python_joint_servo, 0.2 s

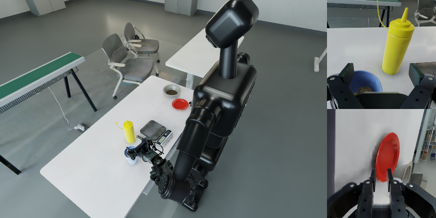R joints -4 -44 18 79 -26 -14 38, 258 -312 41, 80 25 -54, 52 16 84, 22. L joints 6 45 -40 -97 125 24 14, 349 275 144, 89 -26 -36, -24 -96 11, 87. Camera -117 664 1010, 39 -59 -71, -83 -55 0
right.servo_j([-0.078, -0.762, 0.320, 1.379, -0.458, -0.250, 0.657])
right.gripper.move(0.022)
left.servo_j([0.107, 0.793, -0.697, -1.695, 2.180, 0.422, 0.246])
left.gripper.move(0.087)

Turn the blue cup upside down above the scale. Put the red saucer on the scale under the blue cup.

right.servo_j([-0.105, -0.725, 0.378, 1.337, -0.494, -0.226, 0.631])
left.servo_j([0.230, 0.863, -0.704, -1.708, 2.143, 0.480, 0.257])
